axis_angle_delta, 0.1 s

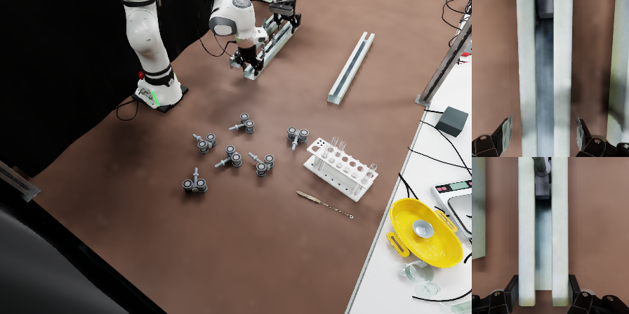R 258 -212 30, 0 15 -99, 100 2 0, 57. L 251 167 35, 1 0 -100, -100 -1 -1, 72. Camera 843 -1145 870, -36 46 -81, 84 54 -7

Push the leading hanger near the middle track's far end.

right rotation: -0.55 0.83 0.04 0.1; gripper: 3.1
left position: -0.2 0.3 4.6; rotation: 0.98 0.09 -0.17 0.3; gripper: 7.2
